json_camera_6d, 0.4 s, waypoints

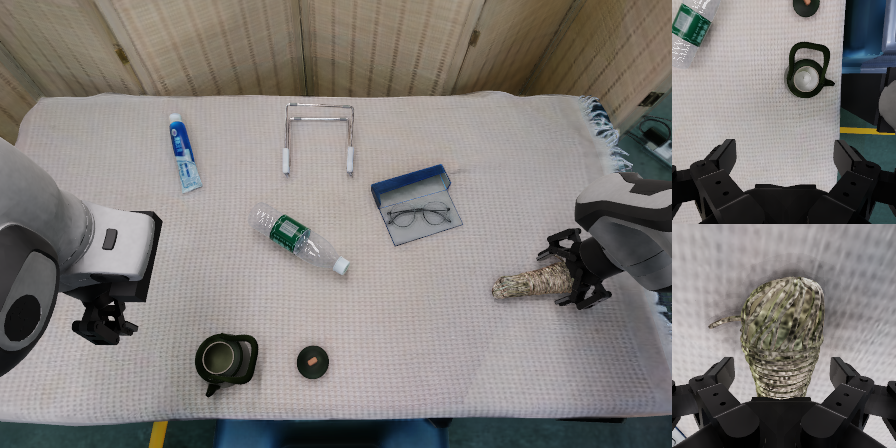R 429 111 858, -33 45 83, 20 89 -40, 85. L -265 92 570, 2 42 91, -2 91 -42, 85. Camera 858, 0 -41 -91
{"right": {"position": [0.429, 0.111, 0.858], "rotation": [0.922, -0.034, 0.386, 0.201, 0.893, -0.402], "gripper": 0.085}, "left": {"position": [-0.265, 0.092, 0.570], "rotation": [1.000, 0.011, -0.027, -0.021, 0.907, -0.421], "gripper": 0.085}}

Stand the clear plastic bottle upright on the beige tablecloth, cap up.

{"right": {"position": [0.429, 0.068, 0.761], "rotation": [0.923, -0.033, 0.384, 0.199, 0.894, -0.402], "gripper": 0.085}, "left": {"position": [-0.168, 0.055, 0.686], "rotation": [0.950, 0.308, 0.043, -0.271, 0.887, -0.374], "gripper": 0.085}}
